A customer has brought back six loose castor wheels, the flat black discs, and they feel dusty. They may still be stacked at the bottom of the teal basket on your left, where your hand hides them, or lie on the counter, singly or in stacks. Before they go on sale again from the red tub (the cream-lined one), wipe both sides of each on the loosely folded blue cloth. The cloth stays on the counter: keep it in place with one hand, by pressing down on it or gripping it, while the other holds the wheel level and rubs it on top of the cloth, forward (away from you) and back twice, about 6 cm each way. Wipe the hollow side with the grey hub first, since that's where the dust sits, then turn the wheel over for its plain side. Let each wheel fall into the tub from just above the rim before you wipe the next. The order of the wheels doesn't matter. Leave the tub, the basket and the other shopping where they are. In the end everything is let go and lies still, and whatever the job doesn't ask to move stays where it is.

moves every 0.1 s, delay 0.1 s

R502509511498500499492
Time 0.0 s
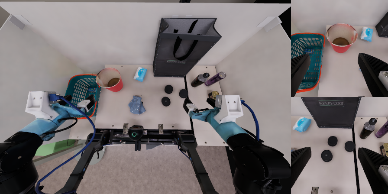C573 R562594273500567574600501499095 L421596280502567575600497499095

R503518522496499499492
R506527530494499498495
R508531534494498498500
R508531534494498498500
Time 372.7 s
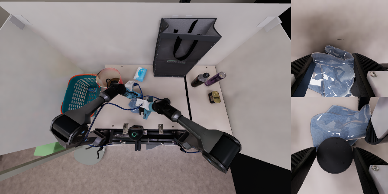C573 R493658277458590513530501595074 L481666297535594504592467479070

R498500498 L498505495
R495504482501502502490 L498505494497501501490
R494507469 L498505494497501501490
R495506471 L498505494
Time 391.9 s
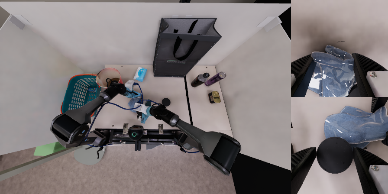C573 R489659271456589512529502596074 L480666298534594505592468479069

R508495541502503500490 L499504493
R506496537503503500490 L499504493498502501490
R504497537504503501490 L499504492497502501490
R500498523504504501490 L499504491497502501490
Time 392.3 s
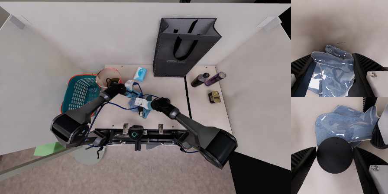C573 R491658278457590508527504596074 L480666299534594506592468480069

R498500510505505501490 L500504490497502501490
R495503494505505501490 L500504489496503501490
R492506481505504501490 L500504488496503501490
R494505483504503501490 L500504489496502501490
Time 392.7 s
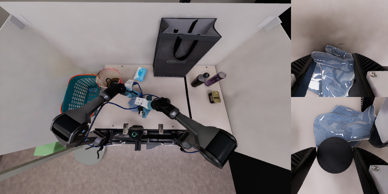C573 R490658277456589514532501595074 L480666299534594506592468478069

R495505478 L500504490496501500490
R495506474 L500504490496500500490
R499504487499498498490 L500504490496499500490
R503502502498497498490 L500504491496499500490
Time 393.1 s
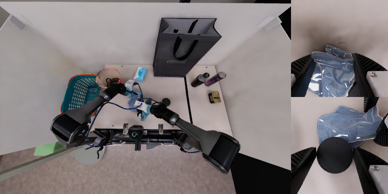C573 R488659274456588518535499594074 L480666299534594506592469476069

R507498519498497498490 L500504491496499500490
R508495531498498498490 L500504491496499500490
R507495529 L500504491496499500490
R505496530 L500503491496499500490
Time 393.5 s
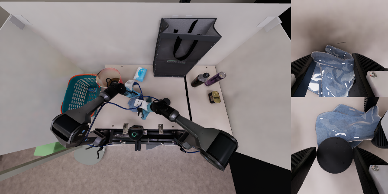C573 R490659277457590511530502595074 L480666299534594506592468476069

R503496533503502501490 L500504491496499500490
R498495519504502502490 L500504491496499500490
R492492500504501503490 L500504491496499500490
R489492486504501503490 L500504491496499500490
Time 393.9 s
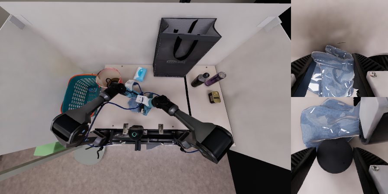C573 R492661282459590512532501595074 L480666298534594506592468476069

R489494480503501503490 L500504491496499500490
R489494480503500503490 L500504491496499500490
R490493483503499503490 L500503491496499500490
R491493484502498502490 L500504491496498500490
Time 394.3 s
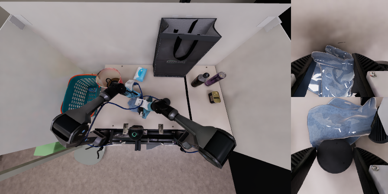C573 R491662277459590515534500594074 L480666298534594505591469474069

R492493486 L500504492496497500490
R492494485 L500504493496496500490
R492494484 L500504494496496500490
R491494482 L501503494496496500490
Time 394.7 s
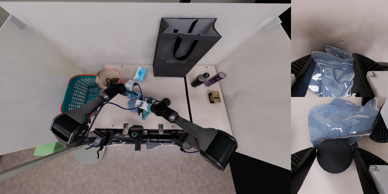C573 R491662276458589517535499594074 L480666297534594504591469473069

R491494480499497501490 L501503495497495500490
R491495479499497501490 L501504496497495500490
R491494481499497501490 L501504497497494499490
R492494484499497501490 L501503496497494499490
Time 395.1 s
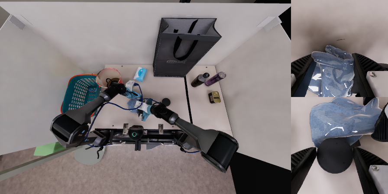C573 R491662274459590517536498593074 L480666297533594503591469472069

R492494486499496501490 L501504496496494499490
R492494487499496502490 L501504497496494499490
R492493487499496502490 L501504497497494499490
R492493488499496502490 L501503498497494499490
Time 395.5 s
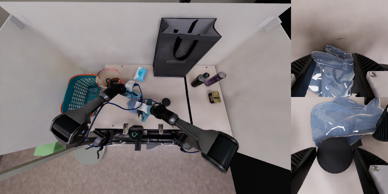C573 R490662273459590517535498594074 L480666296533594503591469471069

R493494489499497501490 L501504498497493499490
R494495492 L501504499497493499490
R494495494 L501504500497492499490
R495496495 L502504500497492499490
